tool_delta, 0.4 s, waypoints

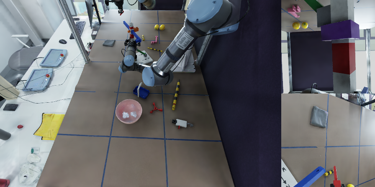R -168 551 1245, 2 82 57, 0 -57 82, 12. L -74 730 1125, 9 0 100, -100 1 9, 57. Camera 1016, -1 82 58, 100 2 0

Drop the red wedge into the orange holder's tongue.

R480423475529469456488 L500500500500500500501
